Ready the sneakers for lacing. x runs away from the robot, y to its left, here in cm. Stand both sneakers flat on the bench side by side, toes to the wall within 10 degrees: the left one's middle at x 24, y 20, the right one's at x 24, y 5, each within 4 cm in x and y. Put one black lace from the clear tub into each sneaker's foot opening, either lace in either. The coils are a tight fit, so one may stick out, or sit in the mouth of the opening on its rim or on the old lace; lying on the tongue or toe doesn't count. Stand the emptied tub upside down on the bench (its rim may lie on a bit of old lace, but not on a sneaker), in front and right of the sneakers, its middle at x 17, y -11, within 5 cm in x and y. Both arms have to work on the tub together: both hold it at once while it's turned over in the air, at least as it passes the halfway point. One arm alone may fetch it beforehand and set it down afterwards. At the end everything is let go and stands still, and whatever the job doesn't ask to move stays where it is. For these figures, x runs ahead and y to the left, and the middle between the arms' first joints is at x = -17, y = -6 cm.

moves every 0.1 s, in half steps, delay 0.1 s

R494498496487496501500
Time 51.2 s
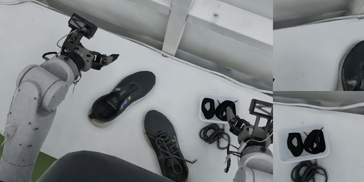C576 R583705290521557579597499475121e546702173 L475702339545557569585498447121e417698230

R486494493474492501500
R481480498467490500500
R479476499463488502500
R485476500470490501500e723408515
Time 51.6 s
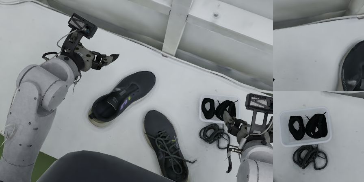C576 R579705288514573567598498481121e555700180 L475702339545557569585498447121e417698230

R506484493472492493500e720378504
R512490488469490490500
R507488490468490493500
R507484492468492493500 L507512481494506505500
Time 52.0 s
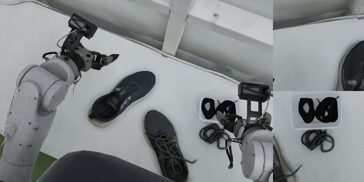C576 R574703286507586550599498489121e590679185 L475702339545557569585498447121e417698230

R506482493469492495500e572366555 L514526463488512512500
R505480496470492496500 L526540433481524520500
R502478499471492496500 L534554411475530527500
R495478498466492498500 L536560402472534531500
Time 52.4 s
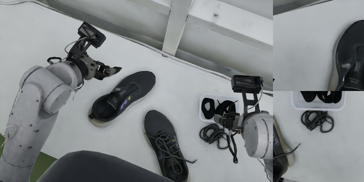C576 R572702284504596529600496496121e603655197 L478709330545569556578500438121e415698231

R489478496462490498500 L539560398471536529500
R488474499457488498500 L532548421478528524500e477494537
R483474497453486500500 L525538440482522519500e460488552
R484474499453486498500 L512526464489516514500
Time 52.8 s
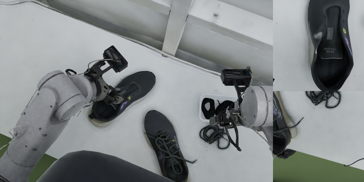C576 R567700281500600498600500505121e602632212 L485719311541585533563500423121e412697236

R483476497450484497500 L507516477493510510500
R472488493461482501500e410404586 L502508490498504505500
R463502491471482500500 L499504498
R439534478497484508500 Le472486524
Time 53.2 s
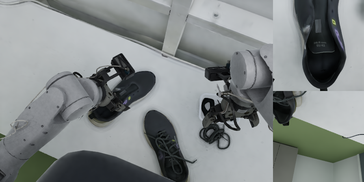C576 R561697278498594467598507516121e589612228 L487722307538589527559500419121e406695244

R420558471518484516500 Le464482532
R407572457535484523500e541506459
R399582454546486527500e552524450
R403580448545488525500 Le470480530
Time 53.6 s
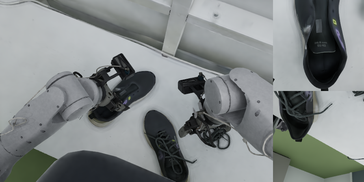C576 R544710274490598484595514529121e590612227 L487722307538589527558500419121e402693247

R406580449543488526500 Le460474538
R428560459531490519500 L496500502
R451544461517494514500
R476522482510498507500 Le478482524
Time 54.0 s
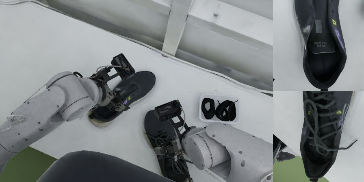C576 R528723268476596511590518540121e597620221 L487722307538589527558500419121e399690251

R491510486 Le478482524
hold
hold
hold
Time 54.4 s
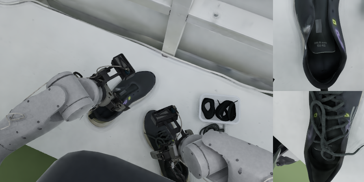C576 R526725266474596513589518541121e598623220 L487722307537589527558500419121e397689253

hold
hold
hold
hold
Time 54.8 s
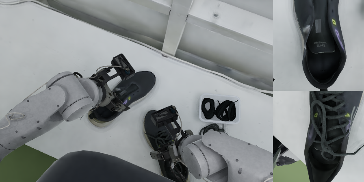C576 R526725266474596513589518541121e598623221 L487722307537589527558500419121e397689254

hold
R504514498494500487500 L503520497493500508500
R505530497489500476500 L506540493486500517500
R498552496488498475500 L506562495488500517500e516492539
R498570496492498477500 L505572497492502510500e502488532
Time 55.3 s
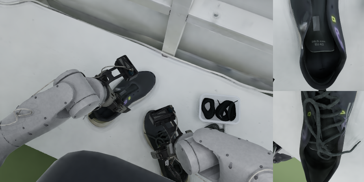C576 R527729266485598509591511539121e594624226 L487727306532592522559499419121e400689256

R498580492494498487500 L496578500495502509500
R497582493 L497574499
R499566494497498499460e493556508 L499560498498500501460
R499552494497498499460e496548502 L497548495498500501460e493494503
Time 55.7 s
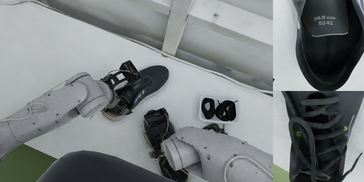C576 R527742266492599507592505540121e588630234 L488740307528594520558500419121e400688259

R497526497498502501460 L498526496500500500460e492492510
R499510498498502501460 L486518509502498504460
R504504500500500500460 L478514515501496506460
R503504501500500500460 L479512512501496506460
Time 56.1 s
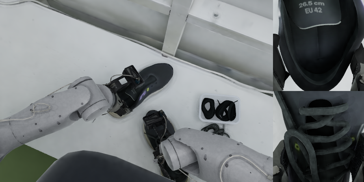C576 R526748265492599506591505540079e588636234 L490744304531593518556497417080e399687259

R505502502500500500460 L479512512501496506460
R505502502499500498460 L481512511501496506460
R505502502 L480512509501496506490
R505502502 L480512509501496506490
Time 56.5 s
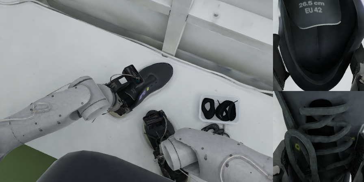C576 R526748265491599505591506540077e588636234 L490744305531593518557497418080e399687259

R505502502 L480512509501496506490
R505476502 L480488509501498506490
R505450502 L482462508501498506490
R494436516502506499490 L483446515501492502490
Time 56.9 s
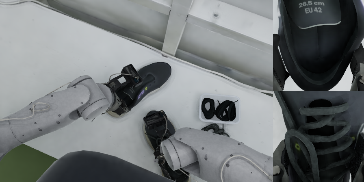C576 R527745264492600505591505540077e588635234 L488743305528594518558499418080e399687260

R487436530503512501490 L491436519501490497490e484474532
R469460561503524501490 L465460538502476499490e471470529
R455482587503538501490 L446480554504466500460
R443494599503542501490e446550545 L435494559503458501460
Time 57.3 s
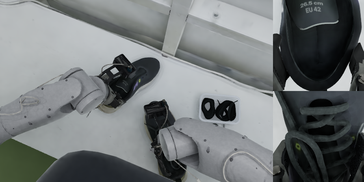C576 R524736272493600506596505527076e586632235 L483734310525594522568499426077e395683264

R437498598501542502490 L435496559500456500460
R435500598499544503490 L440508556500460500490e476478509
R435500598501544502490 L444518550501464502490e477478513
R435500598501544502490 L459532535502478504490
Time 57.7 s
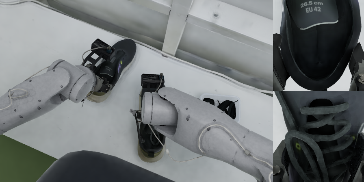C576 R514736292496600508600504495076e574641243 L471734321519594528586498449077e391680264

R435500597501544502490 L476544520501488502490
R444510579501534502490 L487548506498494501490
R461518564503522497490 L492544502
R478538534502514499490 L496526502e498496505
